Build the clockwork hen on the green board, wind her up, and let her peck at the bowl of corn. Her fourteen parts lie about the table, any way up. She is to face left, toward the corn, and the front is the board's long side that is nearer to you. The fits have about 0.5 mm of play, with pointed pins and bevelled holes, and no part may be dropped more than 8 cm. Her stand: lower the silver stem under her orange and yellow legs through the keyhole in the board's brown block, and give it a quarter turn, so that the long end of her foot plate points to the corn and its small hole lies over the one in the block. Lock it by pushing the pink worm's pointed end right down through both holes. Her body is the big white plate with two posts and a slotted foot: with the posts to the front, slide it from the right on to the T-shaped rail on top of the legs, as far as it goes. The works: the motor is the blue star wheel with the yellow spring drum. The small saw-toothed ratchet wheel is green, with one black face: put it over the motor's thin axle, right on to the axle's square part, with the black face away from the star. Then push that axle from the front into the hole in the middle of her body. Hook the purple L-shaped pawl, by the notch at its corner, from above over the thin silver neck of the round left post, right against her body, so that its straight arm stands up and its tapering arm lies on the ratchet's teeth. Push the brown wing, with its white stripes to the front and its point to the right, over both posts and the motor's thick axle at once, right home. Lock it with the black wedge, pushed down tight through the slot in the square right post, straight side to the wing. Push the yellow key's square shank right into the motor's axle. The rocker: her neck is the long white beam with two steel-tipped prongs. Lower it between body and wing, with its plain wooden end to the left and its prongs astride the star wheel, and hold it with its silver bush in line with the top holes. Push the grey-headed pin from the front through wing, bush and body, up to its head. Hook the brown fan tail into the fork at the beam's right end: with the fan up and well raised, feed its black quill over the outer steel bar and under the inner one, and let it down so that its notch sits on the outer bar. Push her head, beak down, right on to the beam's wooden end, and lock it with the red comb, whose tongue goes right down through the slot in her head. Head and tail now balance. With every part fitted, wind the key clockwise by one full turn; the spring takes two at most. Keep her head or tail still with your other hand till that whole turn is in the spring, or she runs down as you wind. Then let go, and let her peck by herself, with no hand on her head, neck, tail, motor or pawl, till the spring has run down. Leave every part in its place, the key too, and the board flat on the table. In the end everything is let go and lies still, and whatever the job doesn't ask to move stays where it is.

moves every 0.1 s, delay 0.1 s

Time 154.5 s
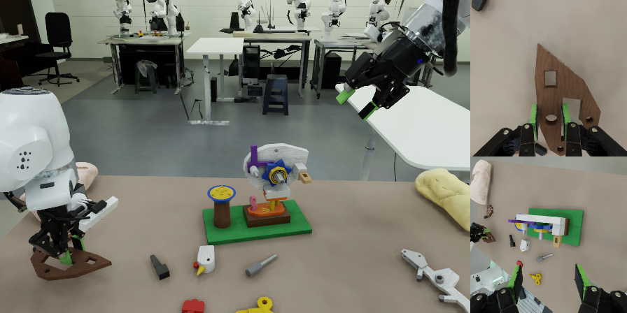C527 R560559419441580512579555527071e604505292 L417624378500600500465500407031e396502275

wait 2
L498498501
L498498500
L498498500
hold
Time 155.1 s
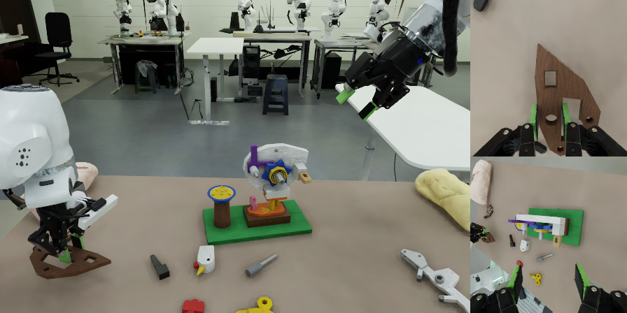C527 R560559419441580512579555527071e604505292 L416623378500600500465500406031e395502274

hold
hold
hold
hold
R492497491498503500460 L510493500498496497490
